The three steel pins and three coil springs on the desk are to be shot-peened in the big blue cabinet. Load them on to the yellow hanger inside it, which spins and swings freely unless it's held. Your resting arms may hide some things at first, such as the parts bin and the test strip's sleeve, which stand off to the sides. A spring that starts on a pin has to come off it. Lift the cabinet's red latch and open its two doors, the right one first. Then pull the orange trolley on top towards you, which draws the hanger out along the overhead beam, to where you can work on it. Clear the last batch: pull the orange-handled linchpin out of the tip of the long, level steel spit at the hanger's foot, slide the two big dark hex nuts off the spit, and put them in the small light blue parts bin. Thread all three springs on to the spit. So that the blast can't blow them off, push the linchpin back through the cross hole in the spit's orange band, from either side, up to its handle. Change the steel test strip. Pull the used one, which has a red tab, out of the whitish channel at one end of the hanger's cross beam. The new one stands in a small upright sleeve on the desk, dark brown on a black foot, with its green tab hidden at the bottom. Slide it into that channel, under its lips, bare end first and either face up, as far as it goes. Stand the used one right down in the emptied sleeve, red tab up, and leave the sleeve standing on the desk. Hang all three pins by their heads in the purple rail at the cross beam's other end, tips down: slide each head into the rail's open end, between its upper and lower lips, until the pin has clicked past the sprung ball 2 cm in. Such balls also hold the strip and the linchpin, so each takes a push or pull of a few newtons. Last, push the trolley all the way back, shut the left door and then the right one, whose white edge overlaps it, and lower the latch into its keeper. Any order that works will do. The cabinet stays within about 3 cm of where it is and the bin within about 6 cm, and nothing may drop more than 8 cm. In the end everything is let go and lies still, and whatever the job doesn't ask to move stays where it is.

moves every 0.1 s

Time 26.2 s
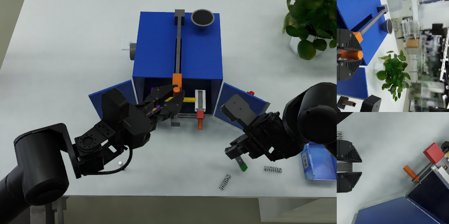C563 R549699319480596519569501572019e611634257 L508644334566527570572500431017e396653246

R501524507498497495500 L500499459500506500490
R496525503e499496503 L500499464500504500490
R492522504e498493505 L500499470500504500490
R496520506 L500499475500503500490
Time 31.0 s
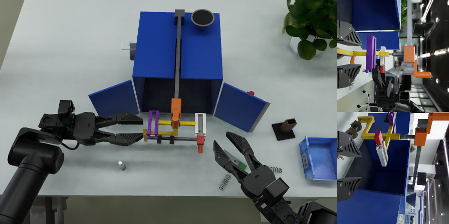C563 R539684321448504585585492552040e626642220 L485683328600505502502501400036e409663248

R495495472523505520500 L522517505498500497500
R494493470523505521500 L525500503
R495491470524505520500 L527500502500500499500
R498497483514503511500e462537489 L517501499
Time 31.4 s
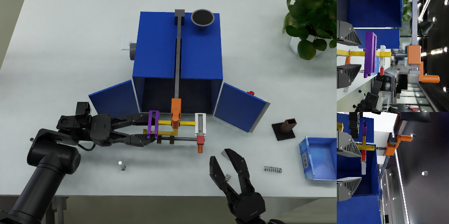C563 R536680309457462582589499546040e611663218 L495684328600502500500500400036e416666250

R501503498503502503500e485514492 L506503500
R504499502 L498503502
L499503502
L499503502
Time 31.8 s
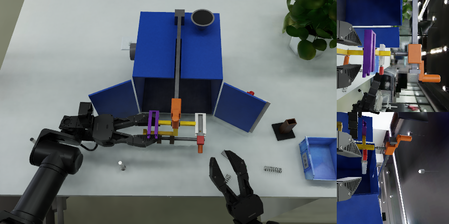C563 R537681309459461582590500544040e607666216 L495684328600502500500500400036e417666250

L499503502
L499503502
L499503502
L499502502
hold
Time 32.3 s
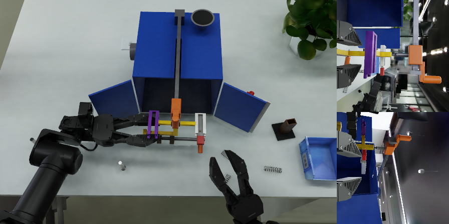C563 R537680309459461582590500544040e607666216 L495684329600502501501500400036e417666250

hold
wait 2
Le490490506
Le481479512
L500505498e480473516
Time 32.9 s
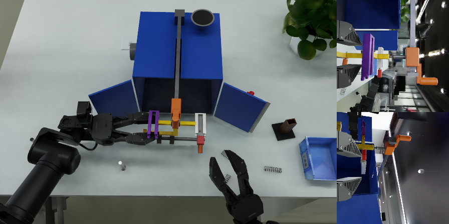C563 R537680309459461582590500544040e607666216 L495683330600500502502500400036e413662252

L501506496499502503500e486475516
L501506496499502503500
L501504497
hold
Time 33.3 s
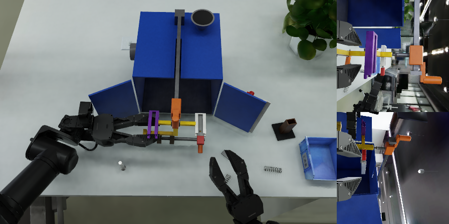C563 R537680309459461582590500544040e607666216 L495684329600503501501499400036e410656256

hold
hold
L510499499497501499500
L521497498495502499500
L527496497495503499500
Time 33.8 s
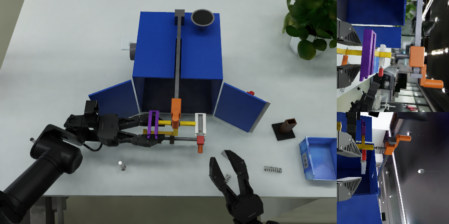C563 R537680309459461582590500544040e607666216 L499684328600502500500496400036e411656257

L526496497495504499500
L524497498497503500500
L523498500499503500500
L513499500
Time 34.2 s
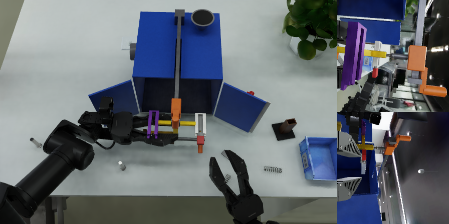C563 R537680309459461582590500544040e607666216 L508683328600501495496492400036e415657260

L505500500
hold
hold
L500501499500500500464
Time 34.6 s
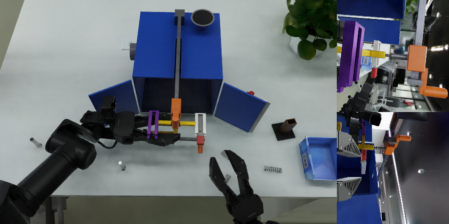C563 R537680309459461582590500544040e607666216 L510683328600501495495492400032e417657260

L500501499500500500464
L500501499500500500473
L500501500500500500489
L500501500500500500489
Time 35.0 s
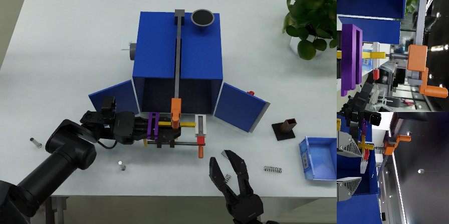C563 R537680309459461582590500544040e607666216 L510683328600501495495492400012e417657260

L499501500500500500489
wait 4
L500501501501494501490
L500501503503488501490
L500500502503486500490
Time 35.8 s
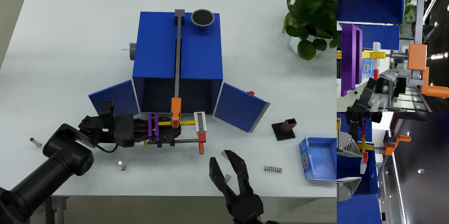C563 R537680309459461582590500544040e607666216 L510683329600502506506495400012e412657256

L500500501503487500490
L500501501503487500490
L500501501503486500490
R497498506 L500501500502487500490
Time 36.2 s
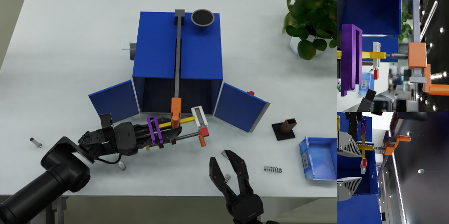C563 R537680309459461582590500544040e607666216 L510683330597501524524499403012e405658251

R494495510 L500501499500490501490
R493493510 L500500498500492501490
R495496505 L500500498500496500490
R496498504 L500500498500497500490
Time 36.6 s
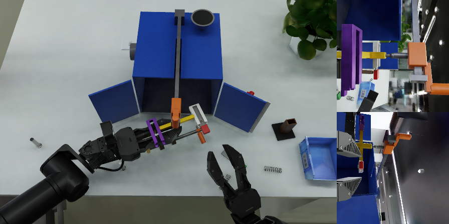C563 R535678312459461582590500544040e607666218 L510683331593502536536500407012e402658247

R496498505 L500501499500496500490
R496497506 L500501499500495500490
R496496506 L500501499500495500490
R495497506 L500500498500495500490
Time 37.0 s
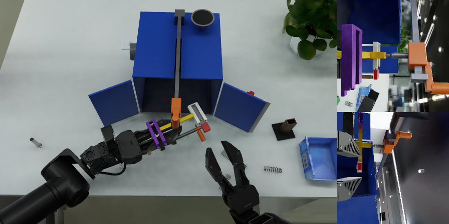C563 R534677315459461582590500544040e607666219 L510683331590501543543501410012e400658245

R496497505 L500500498499496500490
R497499502 L500501498
hold
hold
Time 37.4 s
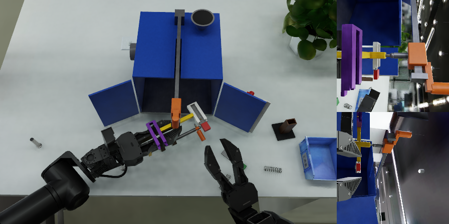C563 R533677316459460582590500544040e606667219 L509683331589502545545500411012e400658244

hold
Re495506488
Re490512475
R504501501e485515468
R506501501e483514468
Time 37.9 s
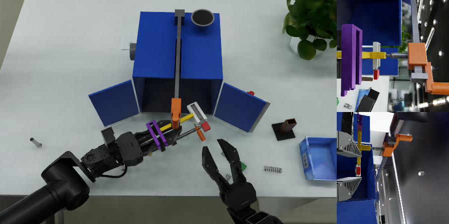C563 R532677315457460581589499546040e601671211 L509683331589502545545500411012e400658244

R506500501e481513470
R506500502e479512471
R506500502e476511473
R506501501e474510474
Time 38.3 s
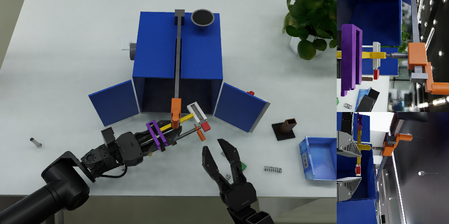C563 R532677315458461582589499546040e593675201 L509683331589502545545500411012e400658244

R505500501
R505500501
R503499501
hold
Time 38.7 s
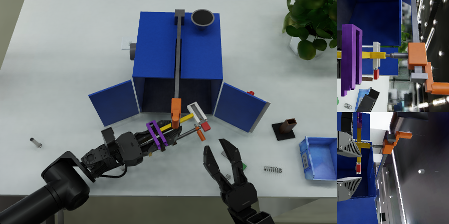C563 R533677316459461582590500545040e590677198 L509683331589502545545500411012e400658244

hold
R498498506
R495495512501501500500
R494492515501502500500
R495495513
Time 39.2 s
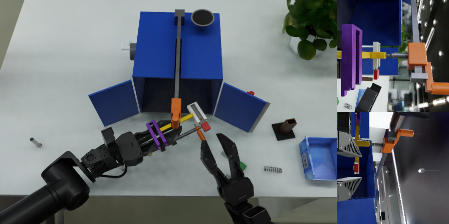C563 R531675320460461583590500543040e588677200 L509683331589502545545500411012e400658244

R497495510501501500500
R499496506
R499498506
R498499507500501500500
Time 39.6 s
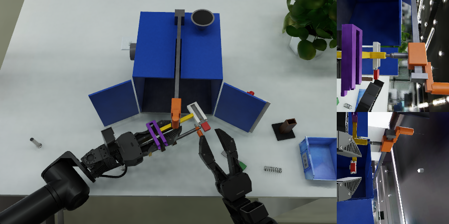C563 R530674322461460583590499543040e587678201 L509683331589502545545500411012e400658244

R498498507
R498498507501502500500
R498498507
R499499504
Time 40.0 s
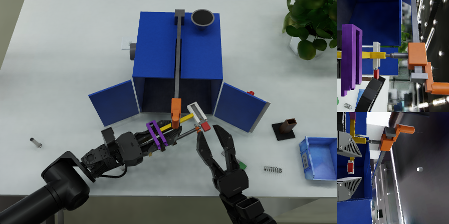C563 R529673324462459583591499541040e585679203 L509683331589502545545500411012e400658244

R501500502
R501501501
hold
R501501501500500500461
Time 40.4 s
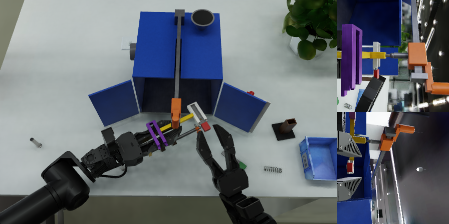C563 R529673325462459583591499541035e585679203 L509683331589502545545500411012e400658244

R501501501500500500461
R501500501500500500471
R501500500500500500483
R501500500500500500483
R501500500500500500483
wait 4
R503500496
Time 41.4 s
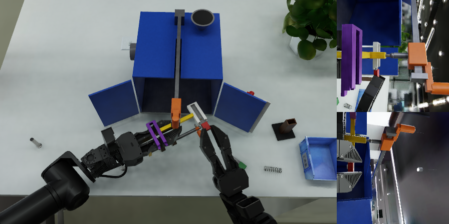C563 R529673325462459583591499542019e585679203 L509683331589502545545500411012e400658244

R505500492
R507501487
R508501484
R511501479
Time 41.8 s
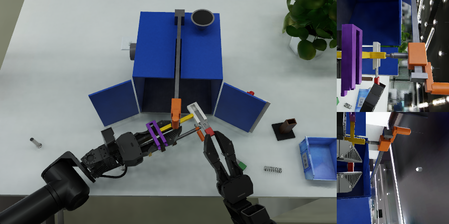C563 R532673319462459583591499541019e588677199 L509683331589502545545500411012e399658244

R513502474
R514502471
R515502470
R517505476492503498490
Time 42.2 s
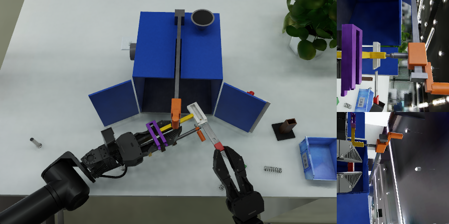C563 R537673310462459583591499541019e592675192 L509683331589502545545500411012e399658244

R518507482486505496490
R518507490478508494490
R518510499471510493490
R516506501470510493490
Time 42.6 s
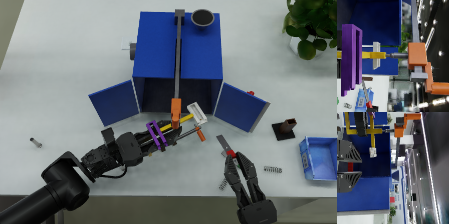C563 R546679307474496596596504526019e606662178 L509683331589502545545500411012e399658244

R516505502470510493490
R517503503471510493490
R517498505473509493490
R520493510475507493490
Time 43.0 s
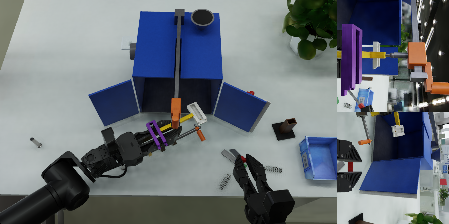C563 R553686307488539592599504511019e613657180 L509683331589502545545500411012e399658244

R524487515477507494490e499521564
R531480521479506495490e505511578
R536478524478504495490e514492586
R543473530479502496490e526468584
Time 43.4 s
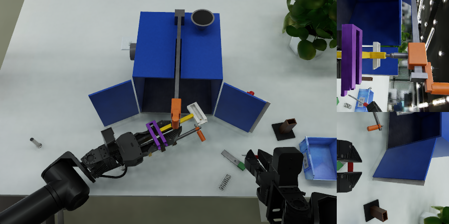C563 R563684311496570572600502503019e616658206 L509683331589502545545500411012e399658244

R548470534480501496490e534446576
R550470538483500496490e532436562
R547475539488499496490
R537484536491497498490
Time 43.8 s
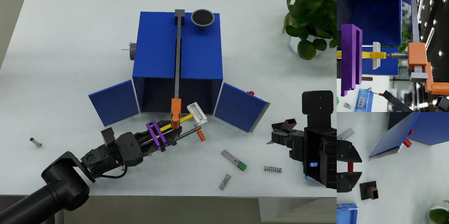C563 R580676323497585553600500506019e626639229 L509683331589502545545500411012e399658244

R533486537492496499490
R532487537493496499490e494470538
R531486538494495499490e489470540
R530490534494496498490
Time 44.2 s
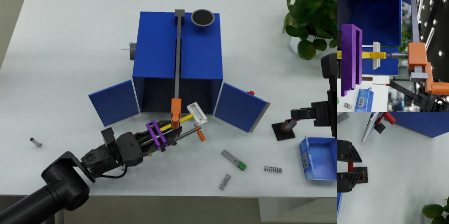C563 R594672336495590543599499513019e624629243 L509683331589502545545500411012e399658244

R523494531495497500490
R511507519497498501490
R505515509
R500514501e503499497
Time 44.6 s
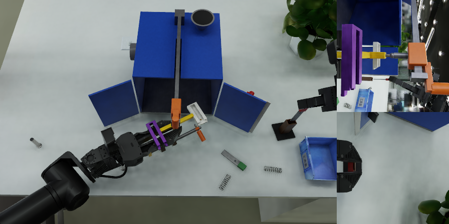C563 R598675343493591540599500516019e620626251 L509683331589502545545500411012e399658244

R499506499e504495497
R502500500
hold
hold
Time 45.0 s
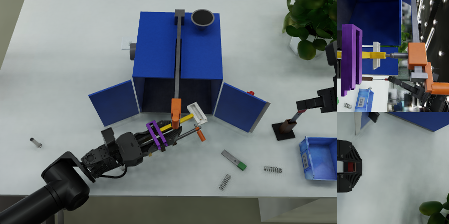C563 R598676343493591540599500516019e621625250 L509683331589502545545500411012e399658244

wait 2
R500504499500499499490
R499506499
R498506498499499499490
R499505499e506490496
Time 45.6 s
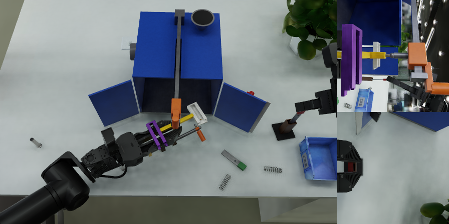C563 R598678343494592539599499517019e621626250 L509683331589502545545500411012e399658244

R500507499e508488494
R503506499
R502507499
R501507500
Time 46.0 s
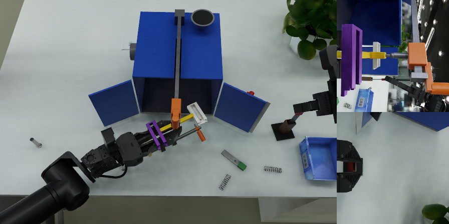C563 R598680343494592539599499517019e622623249 L509683331589502545545500411012e399658244

R501507499e505492496
R501506499e506490495
R502506499
R501506499
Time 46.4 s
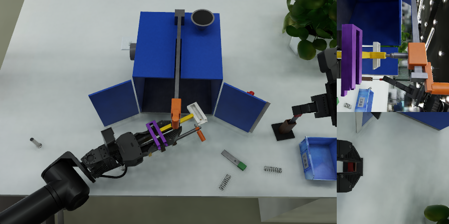C563 R598683343494592539599499517019e624621247 L509683331589502545545500411012e399658244

R500507499
R501508499
R501507499e503495497
R500507499e503494497
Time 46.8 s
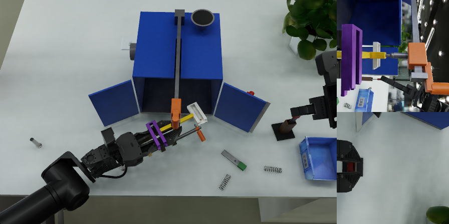C563 R598685343494592539599499517019e624621247 L509683331589502545545500411012e399658244

R501506499
R500506499
R501506499
R501508499
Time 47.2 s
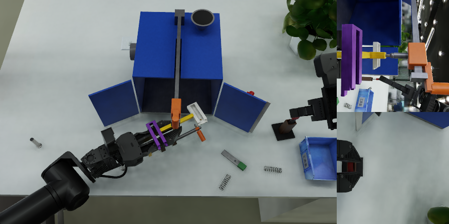C563 R598687343494592539599499517019e625621246 L509683331589502545545500411012e399658244

R501507499
R500508499
R500508499
R500508498e502497498
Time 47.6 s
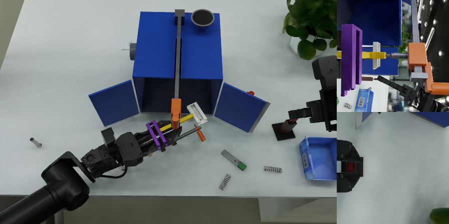C563 R598690343494592539599499517019e625621246 L509683331589502545545500411012e399658244

R500507499e502496498
R501507499
R500506500
R500506499
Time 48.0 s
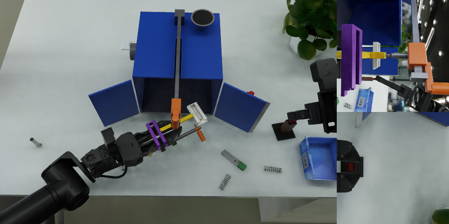C563 R598692343494592539599499517019e625621245 L509683331589502545545500411012e399658244

R500508499
R500507499
R500507499
R500508499
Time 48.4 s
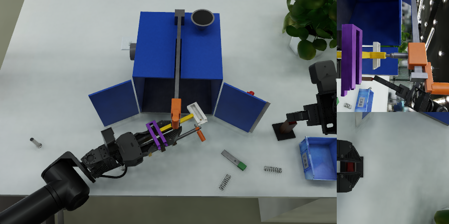C563 R598694343494592540599499517019e625621245 L509683331589502545545500411012e399658244

R500508499
R500500500500500500490
R500500500
hold
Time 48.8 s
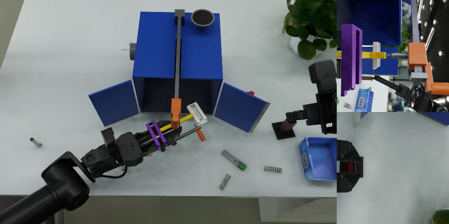C563 R598694344494591540599499517019e625622245 L509683331589502545545500411012e399658244

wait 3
R501501499
R501502498
R501504499
R500505499
R500500500
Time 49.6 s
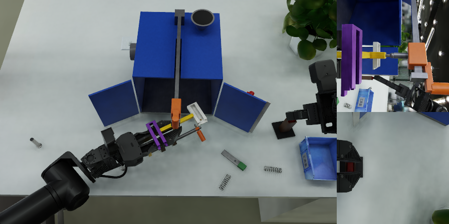C563 R598694344494591541599499517019e625622245 L509683331589502545545500411012e399658244

R500500500
hold
hold
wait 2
R500501500501500500523
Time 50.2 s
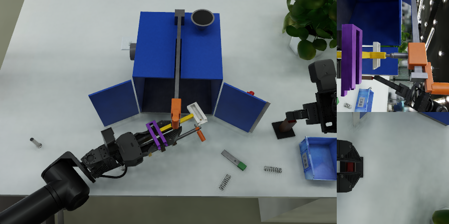C563 R598694344494591540599499517019e625622246 L509683331589502545545500411012e399658244

R500501500501500500523
R500500499500500500520
R500499500500500500508
hold
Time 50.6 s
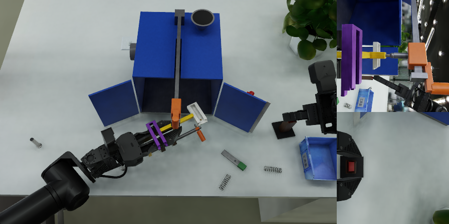C563 R598695344494591540599499517040e625622245 L509683331589502545545500411012e399658244

hold
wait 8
Re496514500
Re490528501
R497502499e486535502
